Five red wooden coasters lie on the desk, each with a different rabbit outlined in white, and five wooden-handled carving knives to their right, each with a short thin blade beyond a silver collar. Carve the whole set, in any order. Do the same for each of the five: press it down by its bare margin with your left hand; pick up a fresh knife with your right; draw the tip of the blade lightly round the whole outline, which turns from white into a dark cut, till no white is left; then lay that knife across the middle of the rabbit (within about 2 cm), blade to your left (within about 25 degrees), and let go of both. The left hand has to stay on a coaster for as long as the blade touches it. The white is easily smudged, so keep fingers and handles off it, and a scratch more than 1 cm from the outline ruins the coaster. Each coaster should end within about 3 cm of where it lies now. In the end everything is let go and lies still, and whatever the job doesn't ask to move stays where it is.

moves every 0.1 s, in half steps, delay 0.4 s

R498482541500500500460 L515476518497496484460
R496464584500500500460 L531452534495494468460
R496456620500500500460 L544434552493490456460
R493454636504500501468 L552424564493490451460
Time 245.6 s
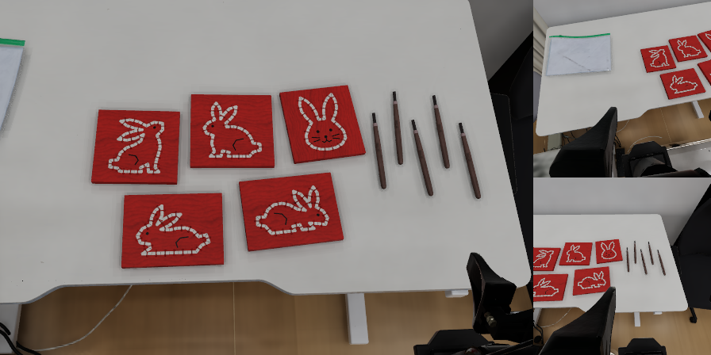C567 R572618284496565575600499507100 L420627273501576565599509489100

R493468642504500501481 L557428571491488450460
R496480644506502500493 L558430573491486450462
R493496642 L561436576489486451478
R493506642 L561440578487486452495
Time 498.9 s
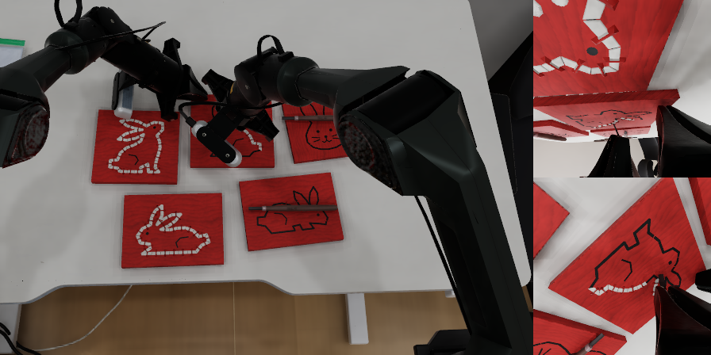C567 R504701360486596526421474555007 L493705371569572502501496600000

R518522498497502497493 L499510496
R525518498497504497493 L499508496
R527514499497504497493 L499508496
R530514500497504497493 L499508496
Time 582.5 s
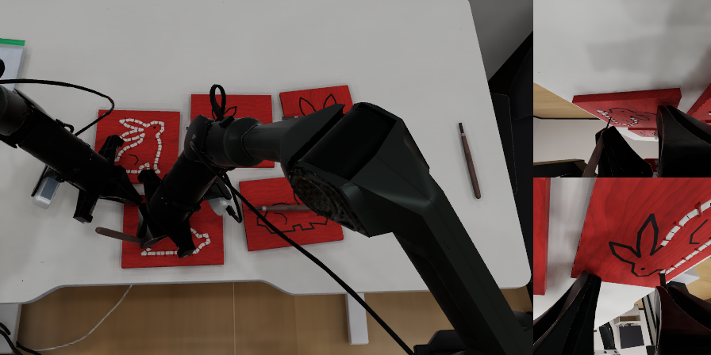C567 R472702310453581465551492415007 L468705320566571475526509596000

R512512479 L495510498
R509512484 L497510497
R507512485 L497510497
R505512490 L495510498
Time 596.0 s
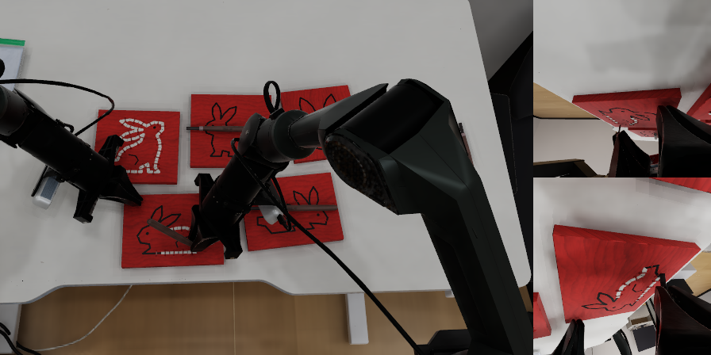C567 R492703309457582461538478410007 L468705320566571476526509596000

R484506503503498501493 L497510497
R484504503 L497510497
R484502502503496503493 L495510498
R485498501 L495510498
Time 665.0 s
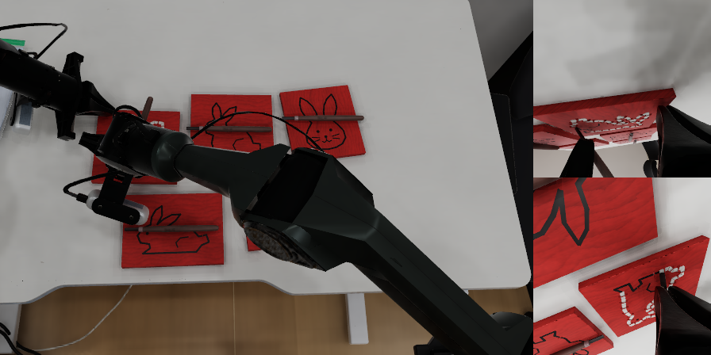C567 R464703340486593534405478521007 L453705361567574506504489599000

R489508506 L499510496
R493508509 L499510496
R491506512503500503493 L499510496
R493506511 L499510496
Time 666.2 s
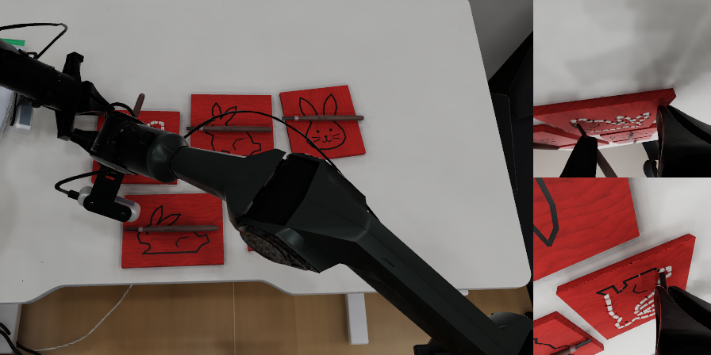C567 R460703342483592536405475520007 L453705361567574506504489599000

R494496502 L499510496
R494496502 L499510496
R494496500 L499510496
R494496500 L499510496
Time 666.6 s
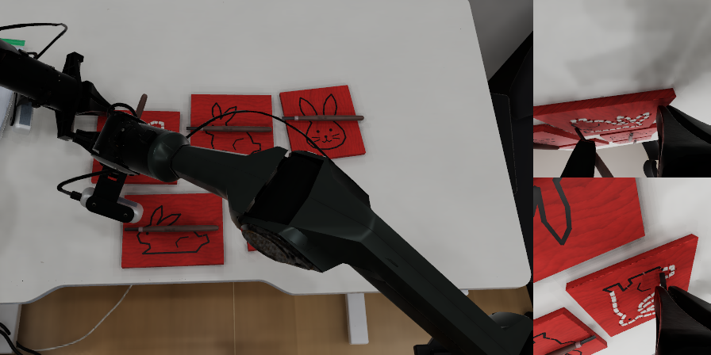C567 R462703341484592535405476521007 L453705361567574506504489599000

R494496502 L499510496
R494496502 L499510496
R496496501 L499510496
R498496501 L499510496
L499510496
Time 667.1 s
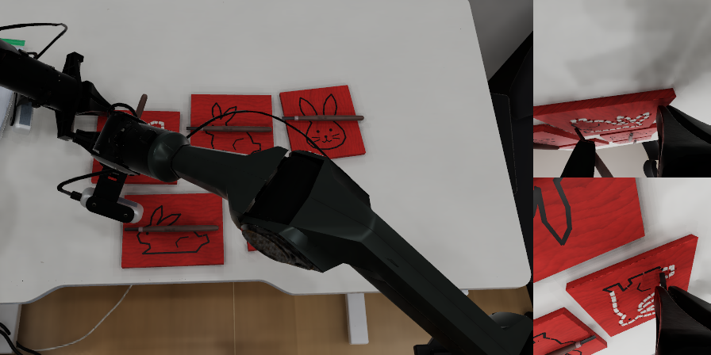C567 R462703341484592535405476521007 L453705361567574506504489599000

L499510496
L499510496
L499510496
L499510496
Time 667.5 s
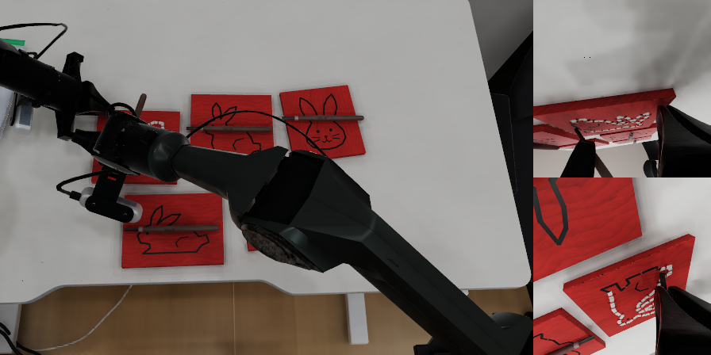C567 R461702341483592535405475520007 L453705361567574506504489599000

R497508497 L499510496
R492512496 L499510496
R492514494500498500493 L499510496
R490516495 L499510496
R491518493 L499510496
R489516493500498500493 L499510496
R489514493 L499510496
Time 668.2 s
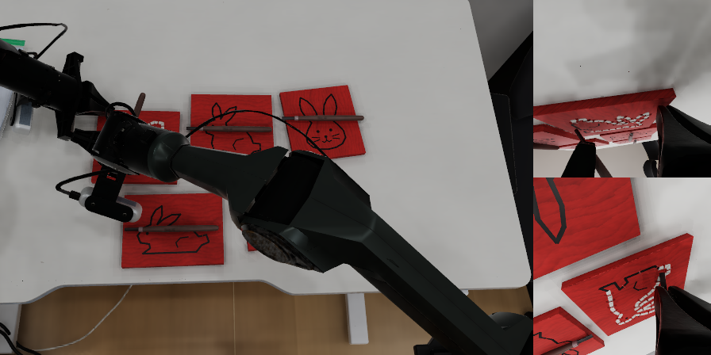C567 R461702341483592536405474520007 L453705361567574506504489599000

R490512495501498502493 L499510496
R492510496 L499510496
R492510496 L499510496
R493510498 L499510496
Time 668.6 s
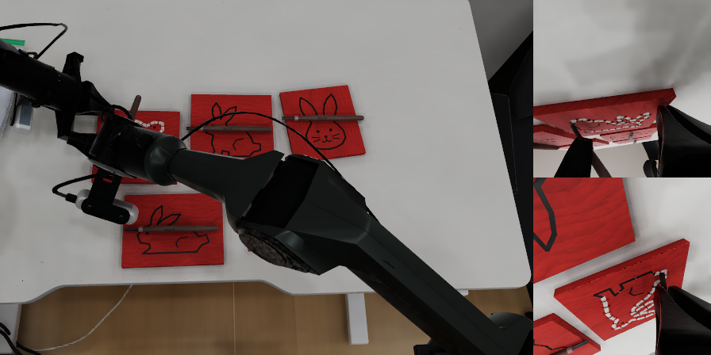C567 R459703340482591536405474519007 L453705361567574506504489599000

R493512498 L499510496
R499510496 L499510496
R503510497 L499510496
R504498499499500498493 L499510496
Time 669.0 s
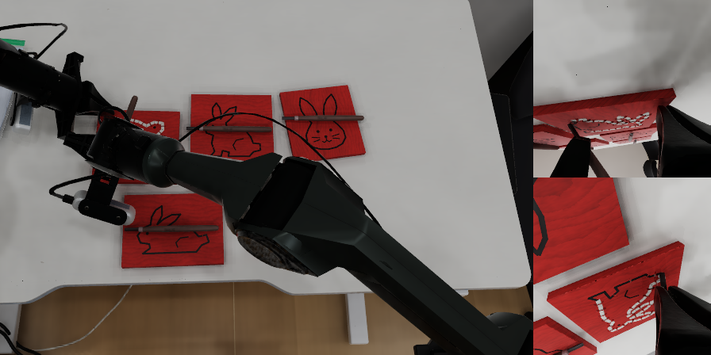C567 R458703340480591536406472518007 L453705361567574506504489599000

R503486503500502500493 L499510496
R505492502 L499510496
R503498503 L499510496
R503510503 L499510496
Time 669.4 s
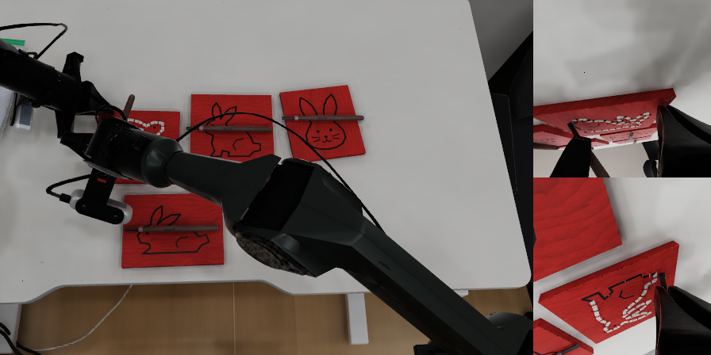C567 R457703341479591537406471518007 L453705361567574506504489599000

R503520503 L499510496
R506522504 L499510496
R507524508 L499510496
R510520511497504499493 L499510496
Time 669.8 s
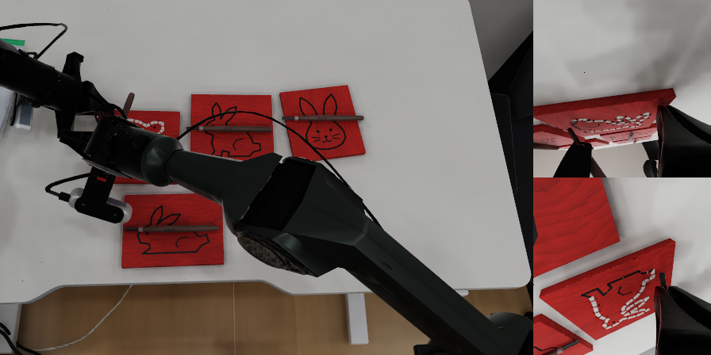C567 R457702341479590537406471517007 L453705361567574506504489599000

R511514513 L499510496
R510510516 L499510496
R509510514500504500493 L499510496
R508512512 L499510496
R508514510 L499510496
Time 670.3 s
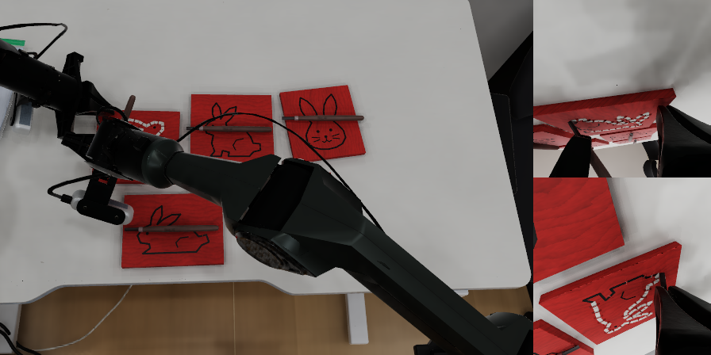C567 R457703341479591537406471517007 L453705361567574506504489599000

R506514511498504501493 L499510496
R505512509 L499510496
R503508508 L499510496
R501508504 L499510496
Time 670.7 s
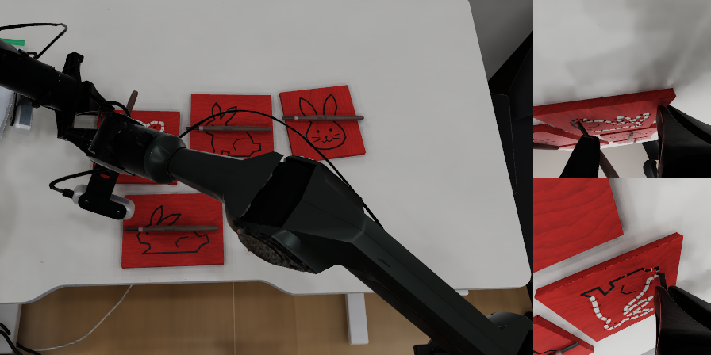C567 R457703343479590538406471518007 L453705361567574506504489599000

R499496498 L499510496
R500486494497500499493 L499510496
R502492493 L499510496
R503496497 L499510496
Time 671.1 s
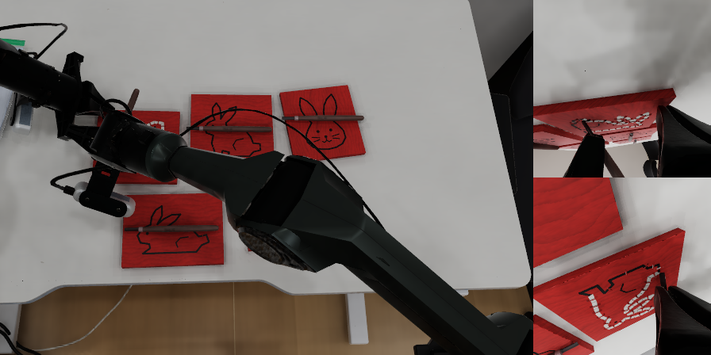C567 R457703344479590538406470519007 L453705361567574506504489599000

R505510496 L499510496
R507522495 L499510496
R509526497 L499510496
R513528495496502495493 L499510496
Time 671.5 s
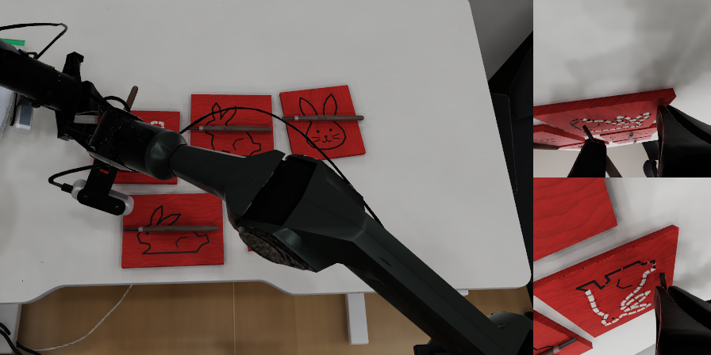C567 R457702344478590539407470519007 L453705361567574506504489599000

R520530495495504493493 L499510496
R526530495494504494493 L499510496
R527524497495504493493 L499510496
R525520498495504493493 L499510496
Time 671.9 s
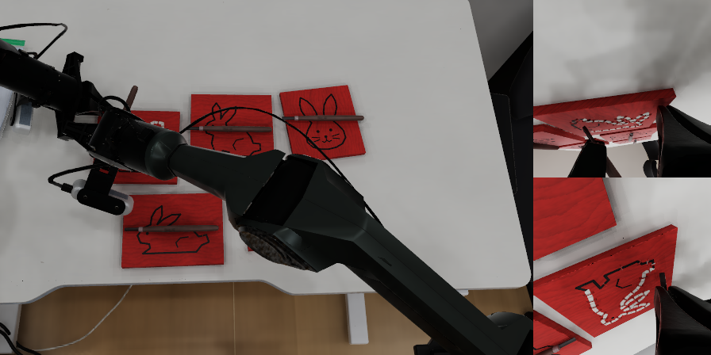C567 R457702344478590539407469518007 L453705361567574506504489599000

R525518498495504493493 L499510496
R527518499495504493493 L499510496
R525518500495504493493 L499510496
R522518501495504493493 L499510496
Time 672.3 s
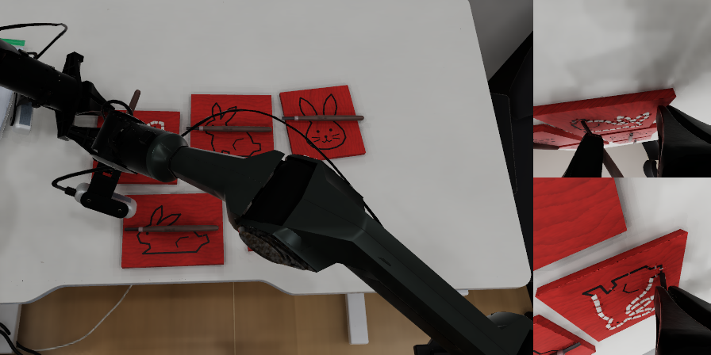C567 R458703344479590538406471519007 L453705361567574506504489599000

R520514502496504495493 L499510496
R518512502496504495493 L499510496
R512496504497504499493 L499510496
R506482506 L499510496
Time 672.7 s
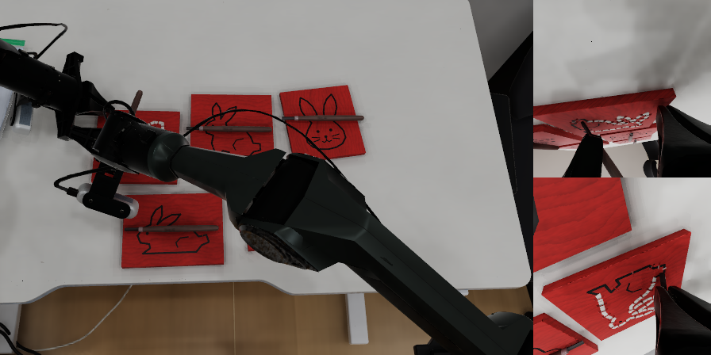C567 R459703343480591537406471519007 L453705361567574506504489599000

R506486506 L499510496
R504494505 L499510496
R503498503 L499510496
R503500503 L499510496
R503500503 L499510496
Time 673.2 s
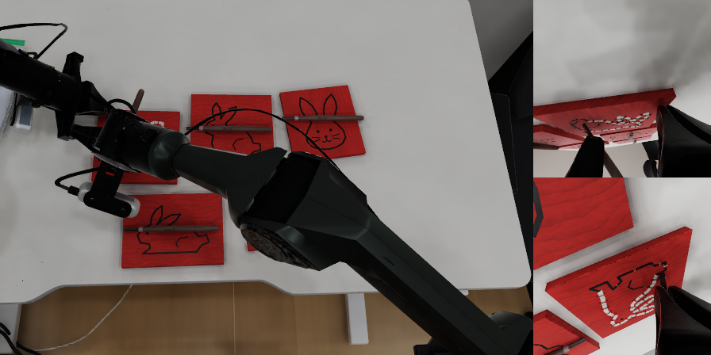C567 R460703344481591537406472520007 L453705361567574506504489599000

L499510496
L499510496
R503500503 L499510496
L499510496
L499510496
L499510496
L499510496
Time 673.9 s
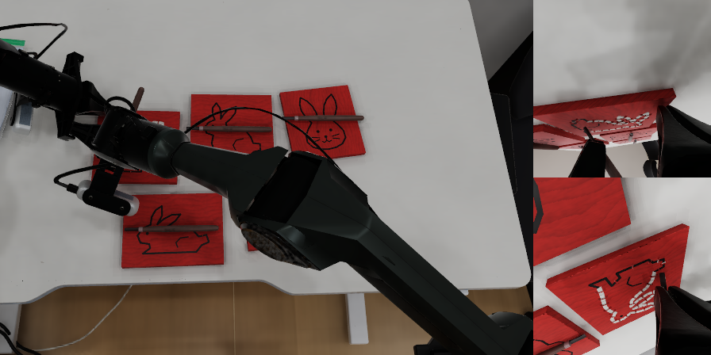C567 R460702344481591537406472520007 L453705361567574506503489599000

R501504497 L499510496
L499510496
L499510496
R502512499 L499510496
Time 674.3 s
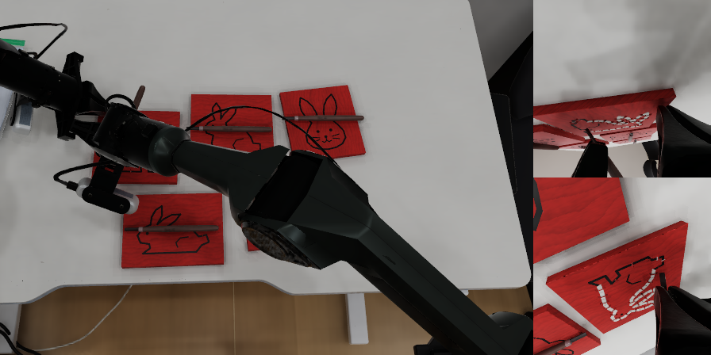C567 R460702344481591537406472521007 L453705361567574506503489599000

R503522501 L499510496
R505526502 L499510496
R506524504 L499510496
R508514512503502501493 L499510496
R514512514 L499510496
R517512517502504499493 L499510496
R517512517 L499510496
R519514517 L499510496
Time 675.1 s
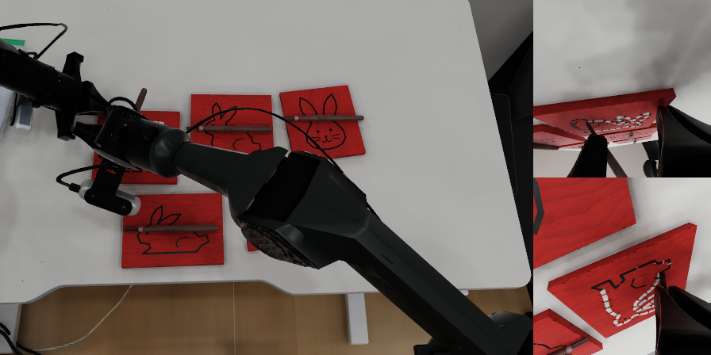C567 R460703344482591537406473521007 L453705361567574506503489599000

R521514516499504498493 L499510496
R521514516 L499510496
R522514515499504498493 L499510496
R522514515 L499510496
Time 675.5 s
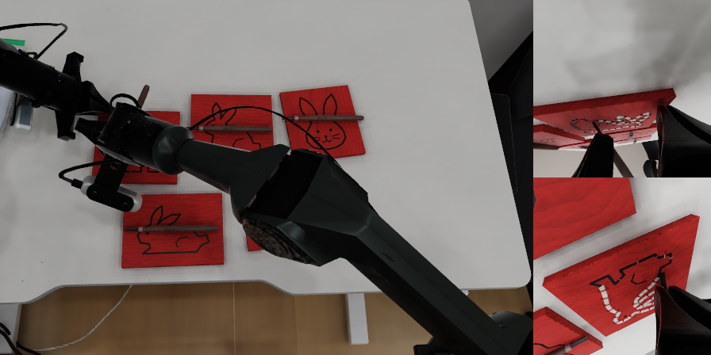C567 R461703346481591538407471522007 L453705361567574506503489599000

R524516513499506496493 L499510496
R524516508499504496493 L499510496
R525518506498504494493 L499510496
R527518505498504494493 L499510496
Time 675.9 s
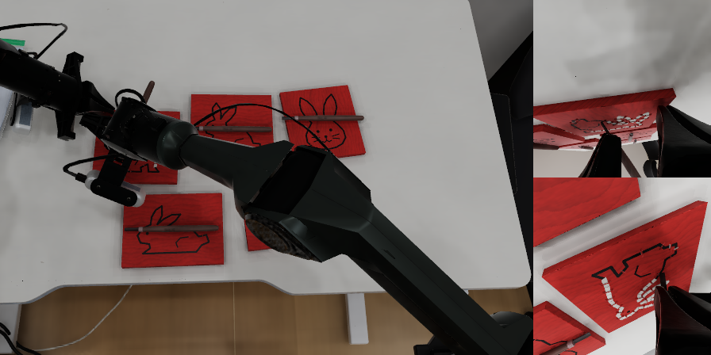C567 R462703348482591538407471524007 L453705361567574506503489599000

R532518508497504492493 L499510496
R537518508497506492493 L499510496
R539518508497506492493 L499510496
R539518508495506493493 L499510496
R537518508495504493493 L499510496
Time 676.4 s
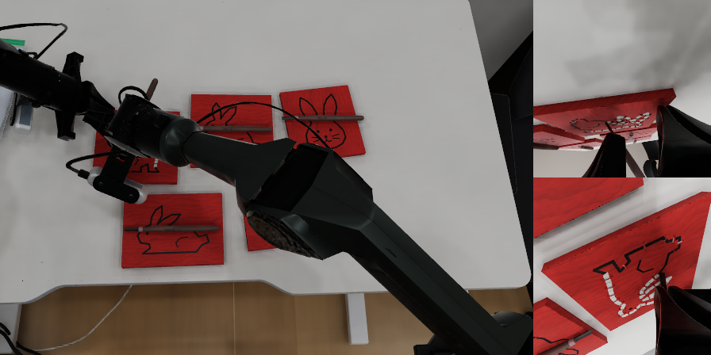C567 R463704350482591538408471525007 L453705361567574506503489599000

R537516510497504492493 L499510496
R536516511497506492493 L499510496
R532516512498506494493 L499510496
R530514513498504494493 L499510496
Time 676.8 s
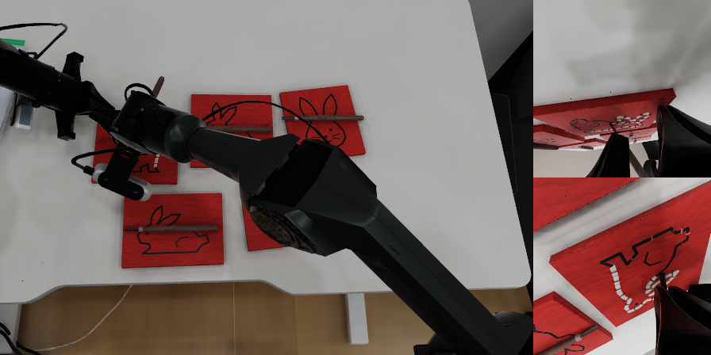C567 R466703351483591538408472527007 L453705361567574506503489599000

R526512514499504496493 L499510496
R525512517 L499510496
R521512516499504496493 L499510496
R518512515499504498493 L499510496
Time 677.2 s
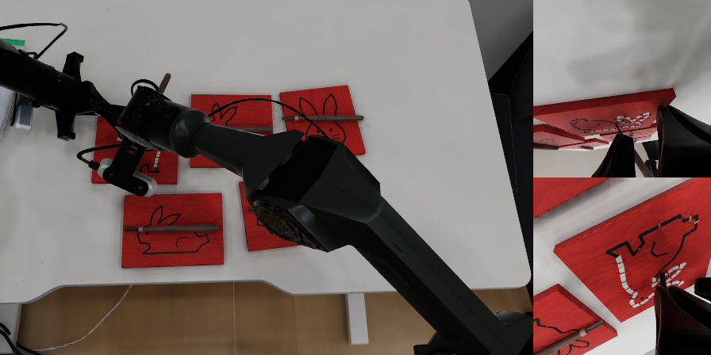C567 R468703353484591538408472528007 L453705361567574506503489599000

R514512510 L499510496
R513512506 L499510496
R510510503 L499510496
R507508502 L499510496
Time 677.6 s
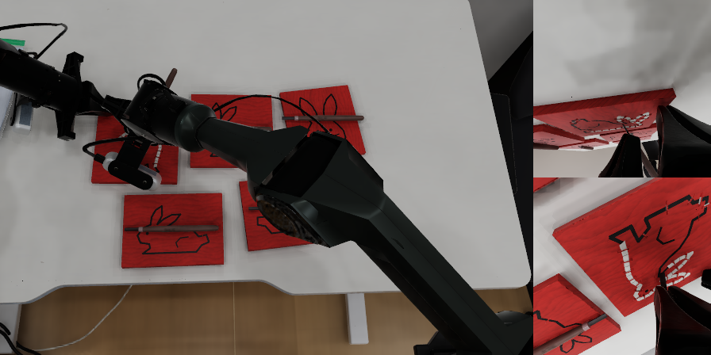C567 R470703355485591539409472530007 L453705361567574506503489599000

R503490501502500499493 L499510496
R497470499 L499510496
R501470508503502501493 L499510496
R502472518505502502493 L499510496
R504480522506502504493 L499510496
R505486520 L499510496
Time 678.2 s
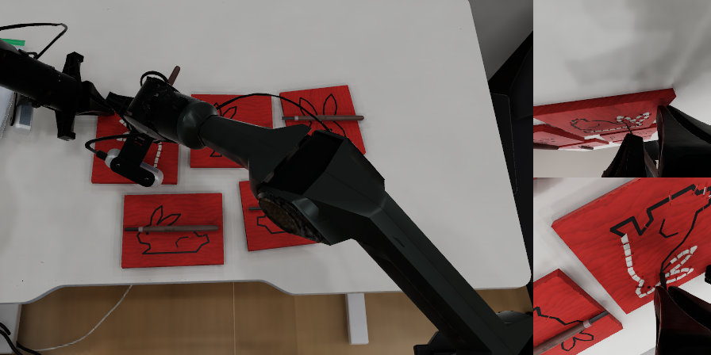C567 R471703356485591539409472531007 L453705361567574506503489599000

R502492516 L499510496
R496498514503502503493 L499510496
R494504513 L499510496
R495506510 L499510496
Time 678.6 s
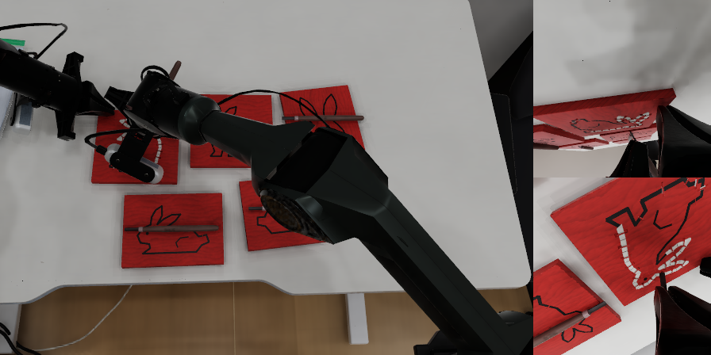C567 R471701357485591540409472532007 L453705361567574506503489599000

R500510506 L499510496
R499510504 L499510496
R498506505 L499510496
R497504503 L499510496
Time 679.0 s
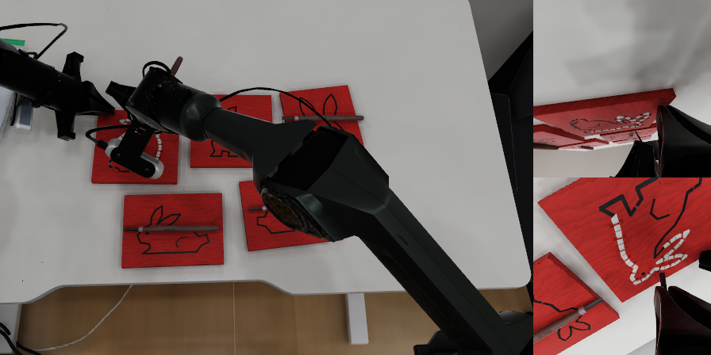C567 R471701359485590541410470532007 L453705361567574506503489599000

R499502503 L499510496
R499500503 L499510496
L499510496
R499500503 L499510496
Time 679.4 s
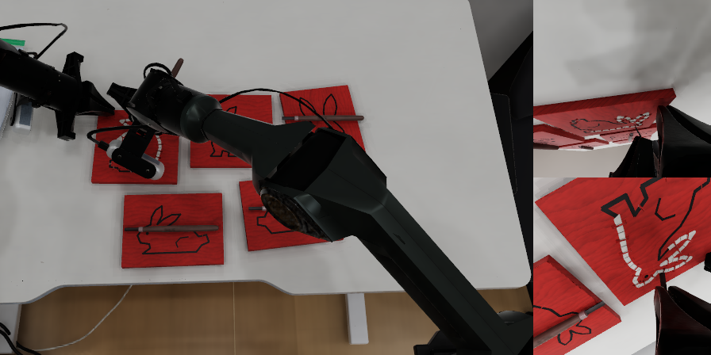C567 R471702359485590540410471532007 L453705361567574506503489599000

R499502503 L499510496
L499510496
L499510496
L499510496
L499510496
L499510496
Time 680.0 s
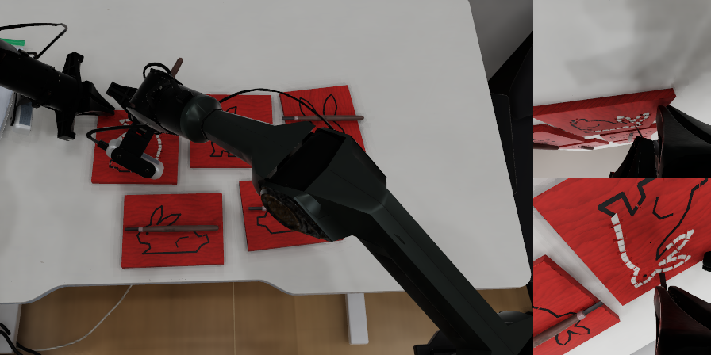C567 R471702360484590541410470532007 L453705361567574506503489599000

L499510496
L499510496
L499510496
L499510496
L499510496
R500506500 L499510496
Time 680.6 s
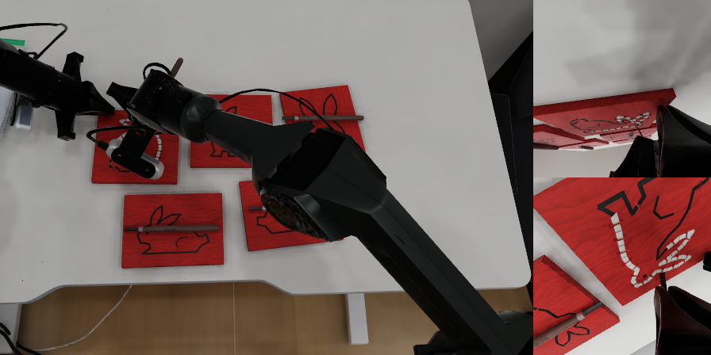C567 R471702360484590541410470532007 L453705361567574506503489599000

R500514500499500498493 L499510496
R504516501497500497493 L499510496
R510514503 L499510496
R520514502496502495493 L499510496
R529514503495504493493 L499510496
R531514504495504493493 L499510496
R534514507495506493493 L499510496
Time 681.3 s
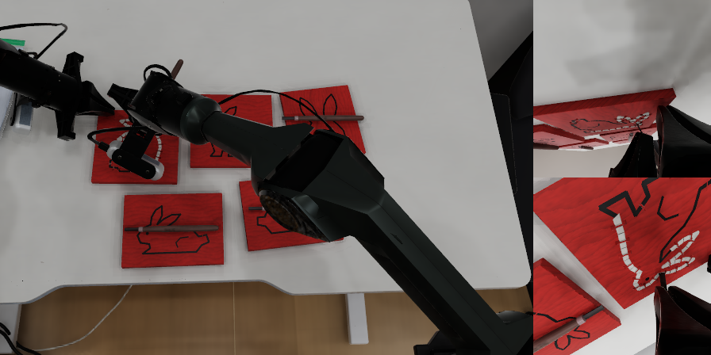C567 R471704360485590541410470532007 L453705361567574506503489599000

R532514506495504493493 L499510496
R529514503495504493493 L499510496
R523512500496502495493 L499510496
R521508499496502495493 L499510496
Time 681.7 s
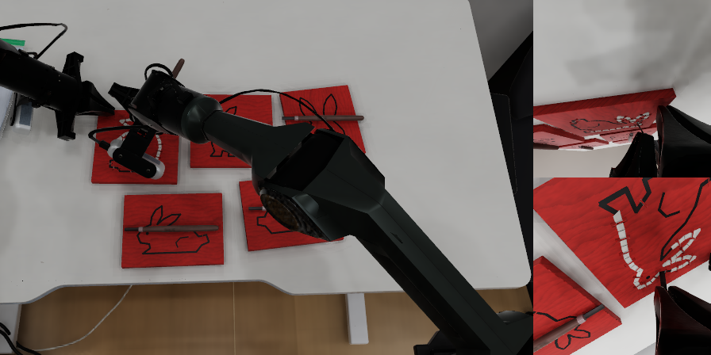C567 R471704361485590541410470533007 L453705361567574506503489599000

R515488499497502497493 L499510496
R511468500499502498493 L499510496
R497468497500498500493 L499510496
R480468492 L499510496
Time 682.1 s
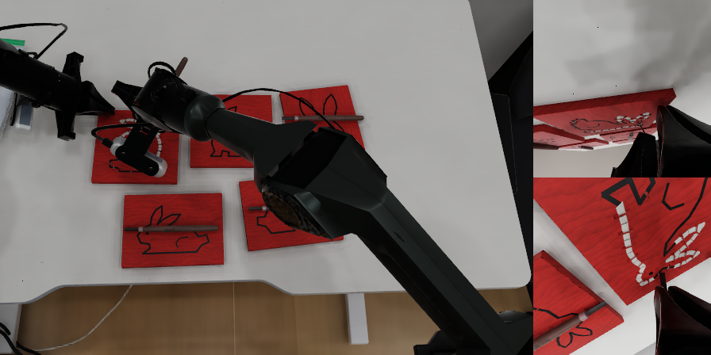C567 R472704361485590541411470533007 L453705361567574506503489599000

R476482493 L499510496
R479496495501496502493 L499510496
R481502494 L499510496
R489508493 L499510496
